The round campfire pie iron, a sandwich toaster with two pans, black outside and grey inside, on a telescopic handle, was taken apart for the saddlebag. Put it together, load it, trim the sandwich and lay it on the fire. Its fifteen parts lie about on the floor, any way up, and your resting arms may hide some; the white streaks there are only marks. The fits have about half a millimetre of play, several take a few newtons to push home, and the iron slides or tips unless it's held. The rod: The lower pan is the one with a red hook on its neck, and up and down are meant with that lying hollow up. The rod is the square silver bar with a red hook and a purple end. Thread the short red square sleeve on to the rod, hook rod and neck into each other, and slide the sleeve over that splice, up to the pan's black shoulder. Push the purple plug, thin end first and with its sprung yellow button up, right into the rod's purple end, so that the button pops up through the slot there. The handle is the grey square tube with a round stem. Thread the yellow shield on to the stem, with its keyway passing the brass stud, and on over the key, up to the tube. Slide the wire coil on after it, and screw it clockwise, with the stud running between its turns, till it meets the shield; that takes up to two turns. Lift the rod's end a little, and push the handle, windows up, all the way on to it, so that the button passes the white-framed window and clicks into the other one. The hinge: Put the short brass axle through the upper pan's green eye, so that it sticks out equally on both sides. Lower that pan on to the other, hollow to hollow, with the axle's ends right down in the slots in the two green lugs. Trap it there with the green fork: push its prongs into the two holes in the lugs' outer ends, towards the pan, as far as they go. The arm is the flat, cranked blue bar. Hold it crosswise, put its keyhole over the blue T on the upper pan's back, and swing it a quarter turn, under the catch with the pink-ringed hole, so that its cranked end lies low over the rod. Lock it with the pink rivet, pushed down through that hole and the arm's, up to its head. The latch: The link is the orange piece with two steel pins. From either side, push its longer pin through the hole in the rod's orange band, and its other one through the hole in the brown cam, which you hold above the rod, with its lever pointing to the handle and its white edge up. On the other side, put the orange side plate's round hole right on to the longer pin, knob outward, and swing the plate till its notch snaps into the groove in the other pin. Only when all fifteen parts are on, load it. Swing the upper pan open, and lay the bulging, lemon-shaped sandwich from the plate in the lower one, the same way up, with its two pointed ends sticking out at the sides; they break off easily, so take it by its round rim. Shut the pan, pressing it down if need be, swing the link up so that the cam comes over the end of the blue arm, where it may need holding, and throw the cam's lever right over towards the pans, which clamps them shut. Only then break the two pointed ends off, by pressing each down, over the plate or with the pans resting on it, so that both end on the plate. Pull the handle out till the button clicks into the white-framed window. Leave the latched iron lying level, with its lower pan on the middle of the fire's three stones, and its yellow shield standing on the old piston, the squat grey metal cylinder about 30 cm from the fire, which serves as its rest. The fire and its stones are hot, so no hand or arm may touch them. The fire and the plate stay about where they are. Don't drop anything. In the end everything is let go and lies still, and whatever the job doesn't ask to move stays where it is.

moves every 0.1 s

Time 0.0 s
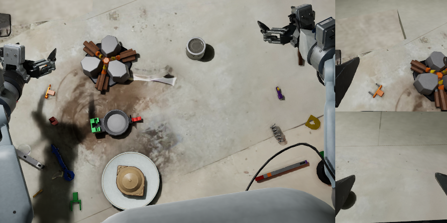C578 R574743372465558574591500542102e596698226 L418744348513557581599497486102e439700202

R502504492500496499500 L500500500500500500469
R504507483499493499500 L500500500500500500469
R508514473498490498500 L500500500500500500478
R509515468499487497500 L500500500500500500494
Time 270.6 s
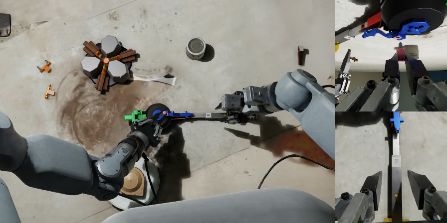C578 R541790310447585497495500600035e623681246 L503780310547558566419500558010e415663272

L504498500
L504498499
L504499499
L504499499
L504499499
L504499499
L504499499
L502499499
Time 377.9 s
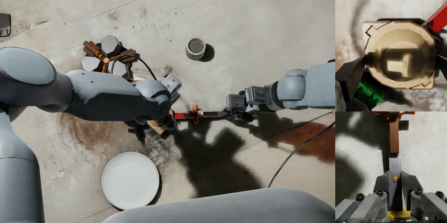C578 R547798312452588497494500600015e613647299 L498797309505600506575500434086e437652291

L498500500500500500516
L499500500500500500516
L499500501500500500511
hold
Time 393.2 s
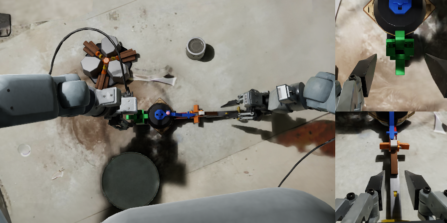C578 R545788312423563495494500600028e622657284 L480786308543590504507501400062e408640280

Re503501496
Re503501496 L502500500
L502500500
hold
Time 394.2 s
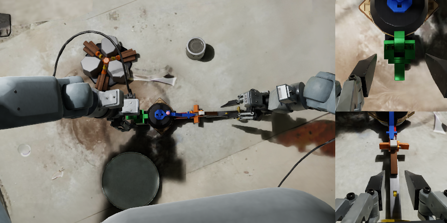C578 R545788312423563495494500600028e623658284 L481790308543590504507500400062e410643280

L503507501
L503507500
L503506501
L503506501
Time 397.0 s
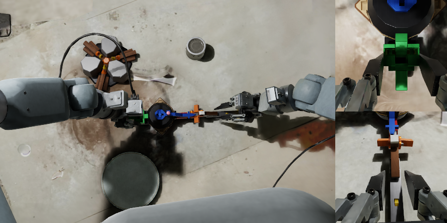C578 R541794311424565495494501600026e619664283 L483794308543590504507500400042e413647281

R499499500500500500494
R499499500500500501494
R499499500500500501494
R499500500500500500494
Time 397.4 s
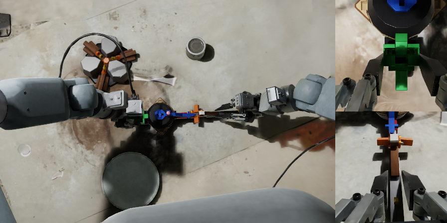C578 R541794311424565495494501600019e619664282 L483794308543590504507500400042e413647281

R498499500500500500494
R498499500501500500494
R498499501501500501495
R498499500500500501495
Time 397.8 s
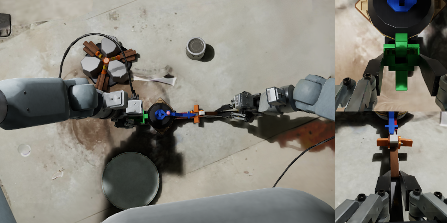C578 R541794312424565495494501600012e619664282 L483794308543590504507500400042e413647281

R499499500500500500495
R498499500500500500495
R498499500500500500495
R499499500500500500495
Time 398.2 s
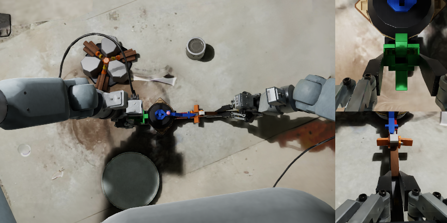C578 R541794311424565495494501600011e619664282 L483794308543590504507500400042e413647281

R498499500500500501507
R498499500
hold
hold
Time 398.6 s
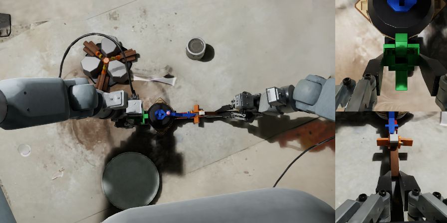C578 R541794311424565495494501600011e620663282 L483794308543590504507500400042e413647281

R498499500
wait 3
R498495500500500493500
R497490501500500485500
R493485500500499485500
R490484498500499487500
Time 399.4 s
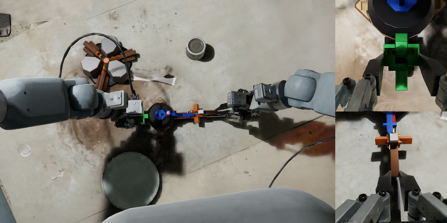C578 R540792312438579496495501600011e623656284 L483794308543590504507500400042e413647281

R489486498501499488500
R488486498501499488500
R487488498500499488500
R486489499500499489500
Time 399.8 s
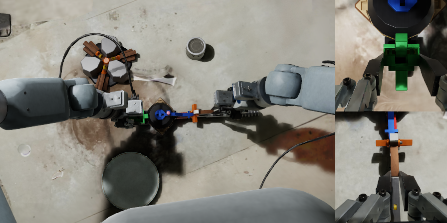C578 R537788312454589497495501600011e623651288 L483794308543590504508500400042e413647281

R487490499501499489500
R488492499501499489500
R488491499500499491500
R489489500500499492500
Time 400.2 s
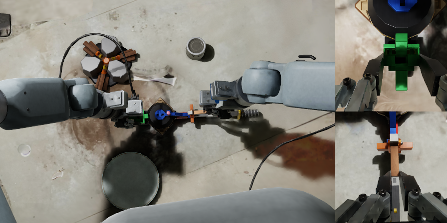C578 R533785311469595497494501600011e619650293 L483794308543590504508500400042e413647281

R490489501501500494500
R487488501501499496500
R488490501
R486489501500500499500
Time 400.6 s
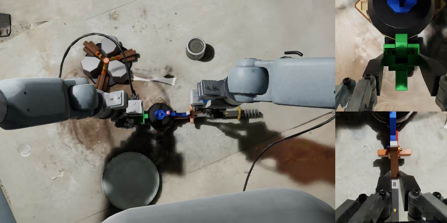C578 R530781311475597497494501600011e615649296 L483794308543590504508500400042e413647281

R486491501e490491513
R483491501e488490515
R486494501
R487496501
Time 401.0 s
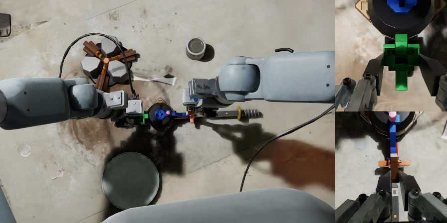C578 R524779311475597497494501600011e611647300 L483794308543590504508500400042e413647281

R485498500
R484499500e485495512
R489502501e484493513
R492503504501499499507
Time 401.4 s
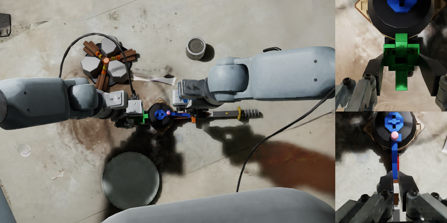C578 R518779310474597497494501600008e606647303 L483794308543590504508500400042e413647281

R500500500500500500500
R500500500
R500501501500500500507
hold
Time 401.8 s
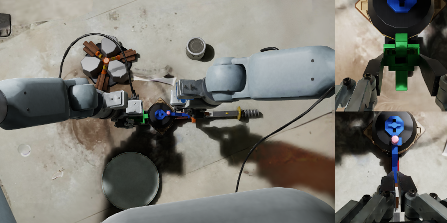C578 R517779310474596497494502600005e605647304 L483794308543590504508500400042e413647281

R502500501
R502500501500500499507
R502500501500500499524
R502500501501500500525
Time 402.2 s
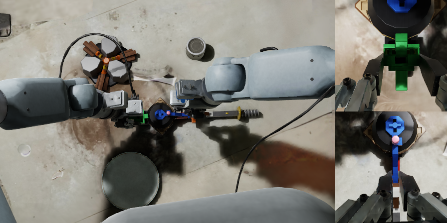C578 R517779309474597497494502600017e605647304 L483794308543590504508500400042e413647281

R502500502501500500518
R502500501500500500505
hold
R502501501
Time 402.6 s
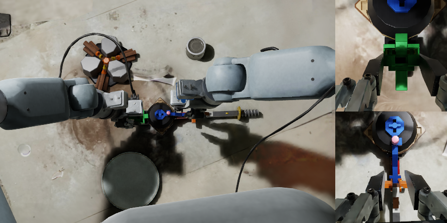C578 R517779309474596497494502600028e605647304 L483794308543590504508500400042e413647281

R502501501
R503495502
R504490502
R506494503501500499500
R506502502e493489508
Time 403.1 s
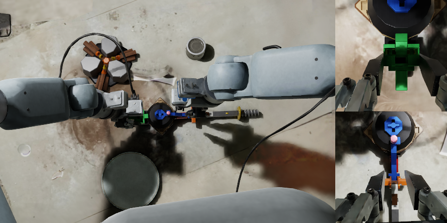C578 R517777310474596497494502600028e606645304 L483794308543590504508500400042e413647281

R506506502e490489510
R507506504502500498500
R507506504
R504504501
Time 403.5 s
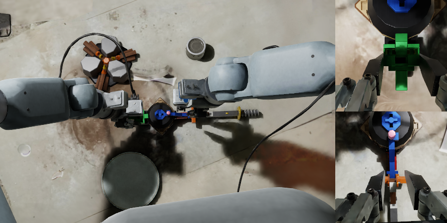C578 R519779311475597498494500600028e603643306 L483794308543590504508500400042e413647281

R504502500e496495504
R502501500e496494504
R502500502
R502500501
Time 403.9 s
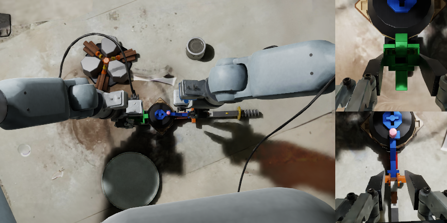C578 R519779310475597498494500600028e603642306 L483794308543590504508500400042e413647281

R502500502
R502500502
R502500502
R502500501
R502500501
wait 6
R510499501
R519498501500500501500
R521503500499500508500
R518508499499499514500e524497486
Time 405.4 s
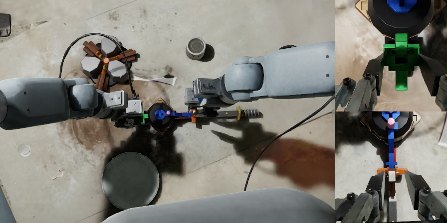C578 R524778311469595498493500600028e608640304 L483794308543590504508500400042e413647281

R522514499499500515500e522502484
R521514498499500514500
R515510499499501507500
R512509500500501506500
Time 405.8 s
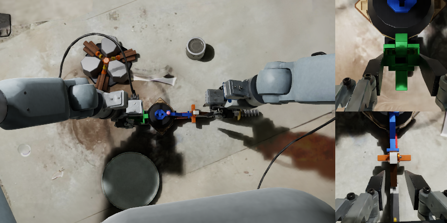C578 R531783311451587496493500600028e616642299 L483794308543590504508500400042e413647281

R507506500500500510500
R514510499499500509500
R510507501500500505500
R507505502500500503500
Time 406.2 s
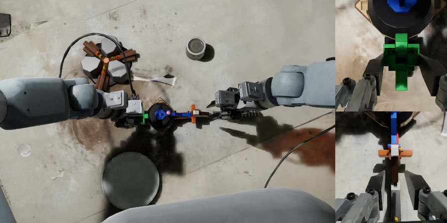C578 R534785311441581495493501600028e618645296 L483794308543590504508500400042e413647281

R504503502500500505500
R507505501500500506500
R508506500500500506500
R508507501500501505500
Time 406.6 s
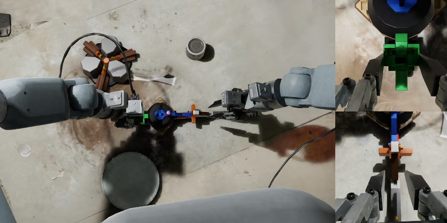C578 R535786311435576495492500600028e618648294 L483794308543590504508500400042e413647281

R506505501
R503502501
hold
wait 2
R497505501499500501500
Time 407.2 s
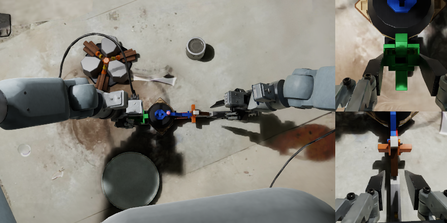C578 R537788311433574495493501600028e618649293 L483794308543590504508500400042e413647281

R495509501
R496509500
R496507500
R495506500
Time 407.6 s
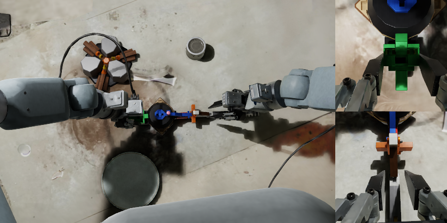C578 R535791311433574494493501600028e616652294 L483794308543590504508500400042e413647281

R495505499
R495505500
R495506500
R494505500
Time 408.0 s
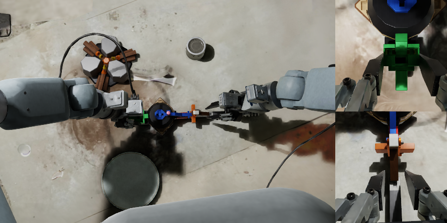C578 R534793311433574494493501600028e614654294 L483794308543590504508500400042e413647281

R497503500500501500495
R498501500500501500495
R499501499499500500491
R499501499499500500491
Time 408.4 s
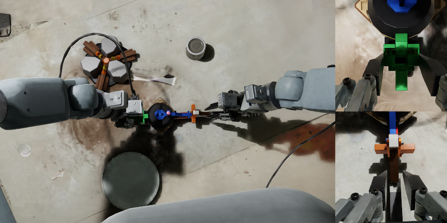C578 R533793311433574494494502600022e614654294 L483794308543590504508500400042e413647281

R500501500500500500491
R499500499500500500492
R499500499500500500493
R499500499500500500494
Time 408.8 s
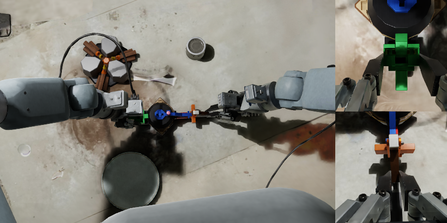C578 R533793311433574494494502600011e614655294 L483794308543590504508500400042e413647281

R500500500500500500495
R500500500500500500495
R500501500500500500495
R500501500500500500506
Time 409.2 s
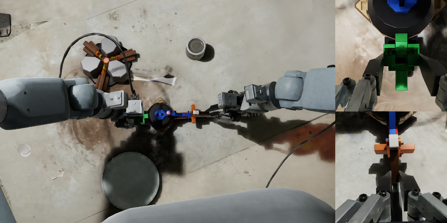C578 R533793311433574494494502600011e614655294 L483794308543590504508500400042e413647281

hold
hold
hold
R500496500
R500492500
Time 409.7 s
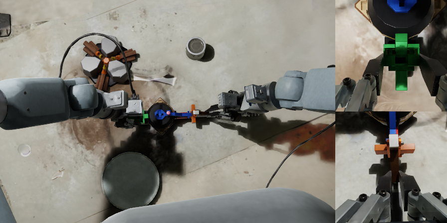C578 R533793311433574494494502600011e614654294 L483794308543590504508500400042e413647281

R499489500
R497488501
R494490501
R491493500
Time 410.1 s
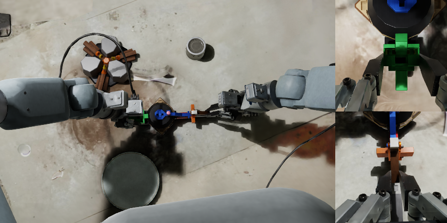C578 R533790311434575494494502600011e616652294 L483794308543590504508500400042e413647281

R490491500
R492489501500500502500
R493488501
R493488501500500503500
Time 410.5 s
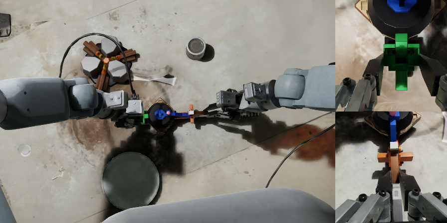C578 R531787311433574494494502600011e617650294 L483794308543590504508500400042e413647281

R490487501501499503500
R490487502501500503500
R492490502
R493493502
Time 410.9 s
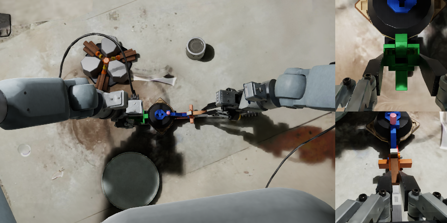C578 R530784310432573495494502600011e617649294 L483794308543590504508500400042e413647281

R494495502
R495495502
R495496502
R495496501
R495496501
R495496502
R495496501
R495496501
R495496502
R495496502
R495496501
R496496501500500494507
R497496501500500486500
R495493500501499485500
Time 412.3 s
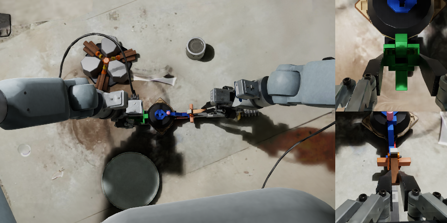C578 R530784312442581496495502600011e616645297 L483794308543590504508500400042e413647281

R494493497500498487500
R493493497500499487500
R493493499500499487500
R494495497500499493500
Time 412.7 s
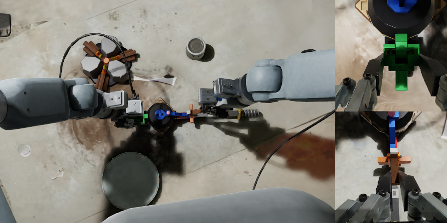C578 R528782311458591496494502600011e613641301 L483794308543590504508500400042e413647281

R496497499
R498499498
R498499498
R499499498
R499499499
R498499499
R498499499
R499499498
R499499498
R498499499
R498499499
R499499499
R501501500500500507500
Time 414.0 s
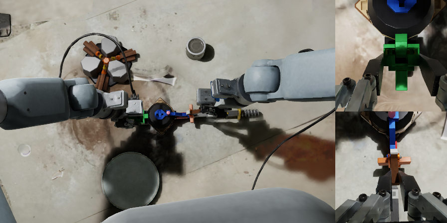C578 R528782311459591496494501600011e612641302 L483794308543590504508500400042e413647281

R503503501500500514500
R506506500499500516500
R506506500499500516500
R505506500500501516500
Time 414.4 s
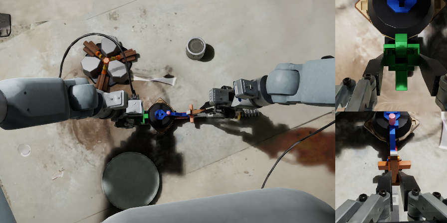C578 R528783311439579495493502600011e617645297 L483794308543590504508500400042e413647281

R505507500500501515500
R505507501500501514500
R504507501500501514500
R503507501500500512500
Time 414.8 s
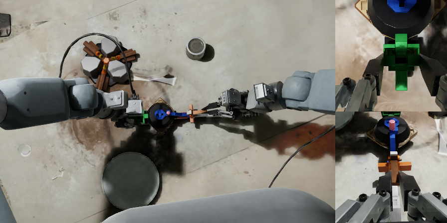C578 R530785311423563495494501600011e616654292 L483794308543590504508500400042e413647281

R503507501500500511500
R503507502500500506500e498521485
R503507501e503514486
R501504502
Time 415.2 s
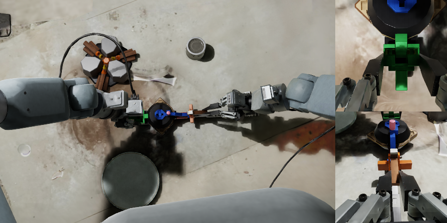C578 R530787311417555494493501600011e615663287 L483794308543590504508500400042e413647281

R501504501
R501503501500501500514
R501501500500501500513
R500500500500500500509
